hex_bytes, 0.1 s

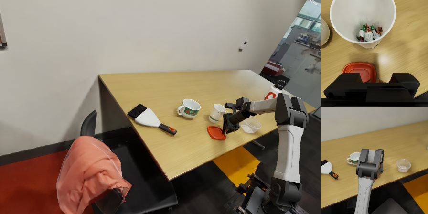R 600 633 821, -7 90 42, 99 0 16, 26. Camera 656, 16 56 82, 96 -28 0

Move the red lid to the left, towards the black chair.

801801805800800800A4A
